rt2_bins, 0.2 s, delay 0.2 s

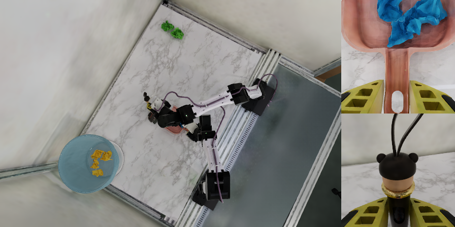R 484 59 187, 90 -17 -40, -18 -98 1, 22. L 226 73 44, 41 5 -91, -13 -99 -11, 25. Camera 282 197 1344, 7 -12 -99, -87 -49 0

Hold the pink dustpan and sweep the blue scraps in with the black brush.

0 117 124 128 126 129 115 255 128 128 128 128 128 128 217
